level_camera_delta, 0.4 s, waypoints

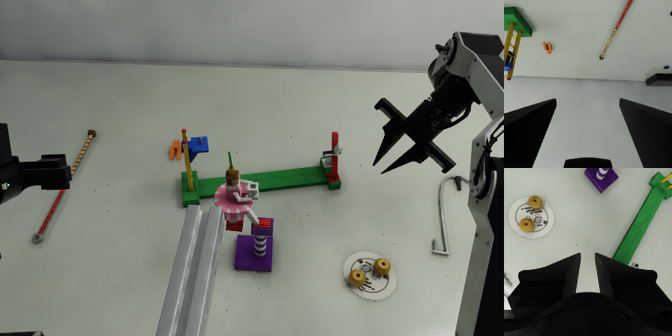R 239 544 494, -51 85 -12, -63 -27 72, 18. L -330 449 409, -4 58 81, -100 1 -5, 75. Camera 708, 0 75 67, 100 0 0

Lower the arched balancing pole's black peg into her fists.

R631586550521469460501 L500500500500500500501
